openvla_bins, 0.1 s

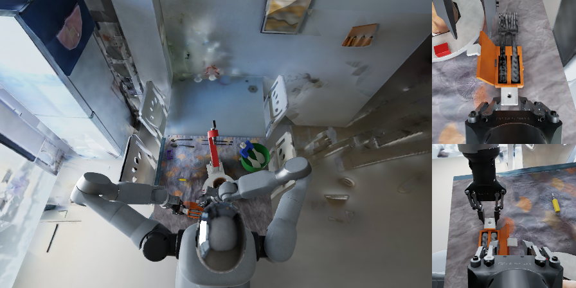R -104 341 1323, -56 34 76, 17 -85 50, 45. L -193 418 1379, 38 51 77, -16 86 -49, 30. Camera 1425, 2 -50 -87

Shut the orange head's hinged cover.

126 126 128 127 128 129 115 128 128 128 128 128 128 0
